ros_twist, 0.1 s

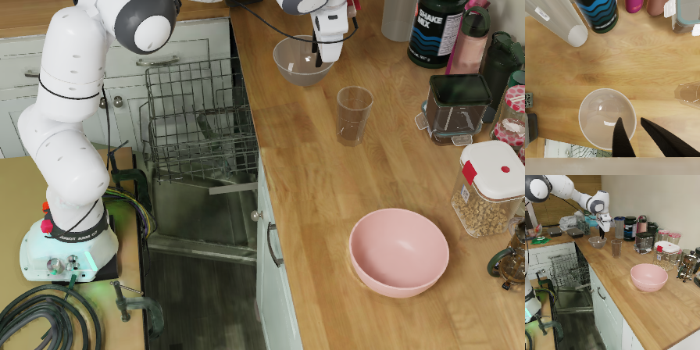R 604 296 407, 1 24 -97, -4 -97 -24, 38. Camera 206 -950 1436, 13 65 -75, 98 -20 0

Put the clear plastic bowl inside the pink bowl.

twist: {linear: {x: 0.000, y: 0.000, z: 0.000}, angular: {x: 0.00, y: 0.00, z: 0.00}}
gripper: {position: 0.038}
